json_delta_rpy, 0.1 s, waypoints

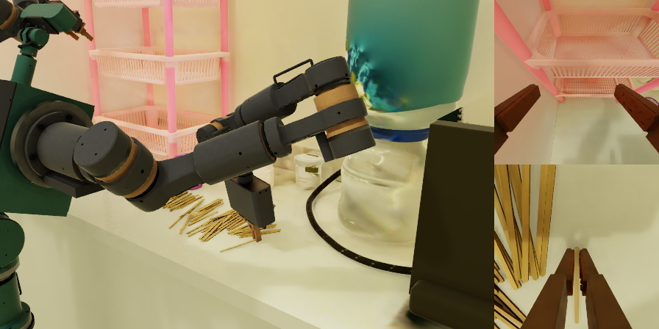R 340 -414 18, 20 -7 -98, -36 -93 -1, 4. L 452 397 441, 78 1 -62, 1 -100 0, 72. Camera -438 -1005 507, 74 59 -31, 62 -78 0

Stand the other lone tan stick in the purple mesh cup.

{"right": {"position": {"x": -4.2, "y": 2.5, "z": 11.3}, "rotation": {"roll": -2.2, "pitch": -5.1, "yaw": 0.4}, "grip": 0.02}, "left": {"position": {"x": 0.1, "y": -0.9, "z": 0.1}, "rotation": {"roll": 0.1, "pitch": 0.0, "yaw": -0.1}}}
